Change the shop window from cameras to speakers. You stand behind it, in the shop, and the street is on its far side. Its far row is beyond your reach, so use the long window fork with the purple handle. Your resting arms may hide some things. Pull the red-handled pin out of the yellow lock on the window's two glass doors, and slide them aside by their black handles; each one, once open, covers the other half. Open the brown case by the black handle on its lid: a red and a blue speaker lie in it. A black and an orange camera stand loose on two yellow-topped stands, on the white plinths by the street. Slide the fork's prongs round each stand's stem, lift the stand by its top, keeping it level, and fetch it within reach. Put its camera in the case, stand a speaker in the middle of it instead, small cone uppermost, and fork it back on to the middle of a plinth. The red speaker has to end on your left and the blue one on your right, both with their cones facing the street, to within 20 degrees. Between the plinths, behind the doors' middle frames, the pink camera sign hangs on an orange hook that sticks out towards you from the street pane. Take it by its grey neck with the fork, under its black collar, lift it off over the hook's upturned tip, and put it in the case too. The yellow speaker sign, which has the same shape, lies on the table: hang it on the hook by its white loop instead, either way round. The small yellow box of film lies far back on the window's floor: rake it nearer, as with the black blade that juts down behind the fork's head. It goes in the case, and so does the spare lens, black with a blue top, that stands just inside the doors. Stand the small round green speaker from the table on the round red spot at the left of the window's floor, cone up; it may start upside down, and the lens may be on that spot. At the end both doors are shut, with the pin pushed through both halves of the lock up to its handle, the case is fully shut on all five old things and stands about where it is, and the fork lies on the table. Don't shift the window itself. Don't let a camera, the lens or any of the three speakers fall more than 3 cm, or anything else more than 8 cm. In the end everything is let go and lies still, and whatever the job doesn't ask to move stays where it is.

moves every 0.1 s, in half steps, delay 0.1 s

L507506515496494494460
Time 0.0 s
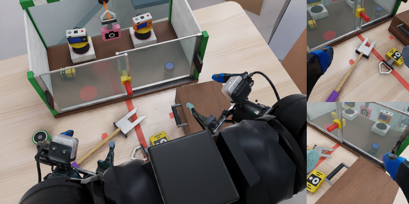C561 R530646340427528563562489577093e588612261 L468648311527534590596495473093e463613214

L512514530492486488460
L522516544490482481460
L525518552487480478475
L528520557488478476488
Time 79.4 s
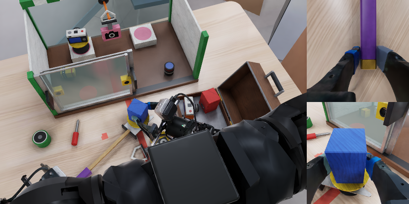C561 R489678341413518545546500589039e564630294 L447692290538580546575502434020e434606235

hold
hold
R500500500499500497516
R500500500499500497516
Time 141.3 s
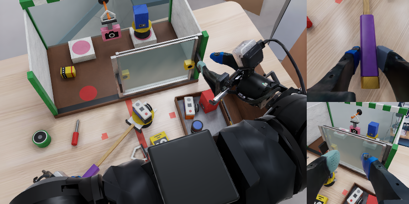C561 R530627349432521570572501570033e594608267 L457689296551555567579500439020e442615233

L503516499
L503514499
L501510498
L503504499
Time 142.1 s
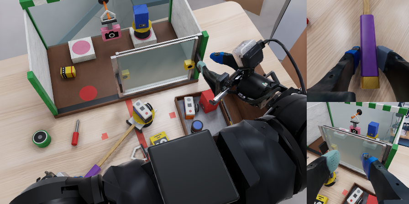C561 R530627349432521570572501570033e594608267 L458692296551554567580500440020e443617235

L496498499
hold
hold
hold
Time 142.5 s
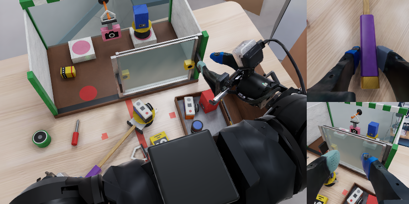C561 R530627349432521570572501570033e594608267 L458692296551554567580500439020e443617235

hold
hold
hold
R483524494495502496513
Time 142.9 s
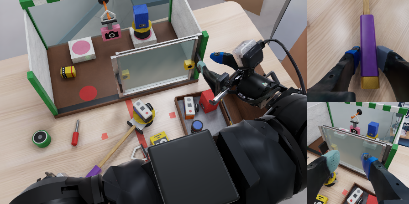C561 R530627349432521570572501570033e593608267 L458692296551554567580500440020e443617235

R467548486492502493513
R458556482491502495507
R459556485491504495500
R457558484491504495500
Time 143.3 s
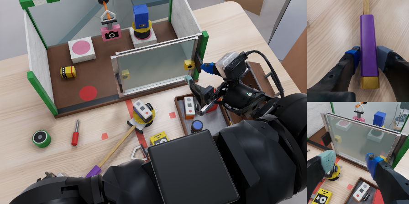C561 R524636345433528569572500570045e591611268 L458692296551554567580500440020e443617235

R471534491494504498500
R471536491494504498500
R466548489493504495500
R456560481489504496500
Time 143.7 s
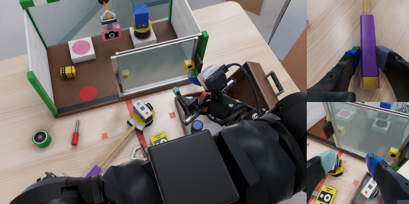C561 R518645343436534569573500568045e586617268 L458692296551554567580500440020e443617235

R469536491493504497500
R469536491493504497500
R465548491494504493500
R455558483489504494500
